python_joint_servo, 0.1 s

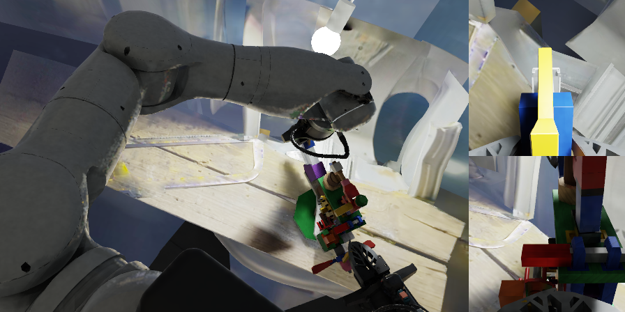R joints -79 -26 18 -95 37 -28 7, 293 -114 151, 47 80 -37, 86 -50 1, 0. L joints 25 -66 3 -75 -159 -28 74, 441 94 154, 8 12 -99, 87 -49 1, 25. Camera 78 26 972, 27 19 -94, 59 -81 0
right.servo_j([-1.374, -0.461, 0.315, -1.663, 0.638, -0.494, 0.127])
right.gripper.move(0.000)
left.servo_j([0.431, -1.155, 0.057, -1.312, -2.773, -0.490, 1.292])
left.gripper.move(0.025)

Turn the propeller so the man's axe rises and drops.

right.servo_j([-1.423, -0.465, 0.288, -1.703, 0.578, -0.492, 0.054])
left.gripper.move(0.000)
